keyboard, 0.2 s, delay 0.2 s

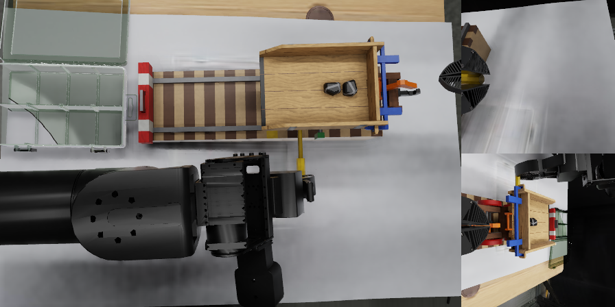R 344 505 138, -86 50 -2, -2 0 100, 0. L 163 604 -5, 55 83 10, -83 55 -2, 11. Camera 699, 9 99 7, 100 -9 0

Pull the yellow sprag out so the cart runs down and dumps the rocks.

L> s18 x11
